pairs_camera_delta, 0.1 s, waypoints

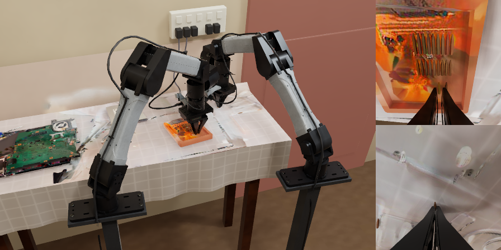R 122 -80 1496, -1 82 57, -69 -42 59, 3. L 29 18 1340, 2 81 58, 89 -29 37, 9. Camera 819, 0 -81 -58

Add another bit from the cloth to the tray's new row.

R: position x=+3 y=+12 z=+2 rotation rx=-0.9 ry=+0.7 rz=-0.7 grip=-3 | L: position x=-2 y=-34 z=-16 rotation rx=+4.4 ry=+3.5 rz=-1.0 grip=-1
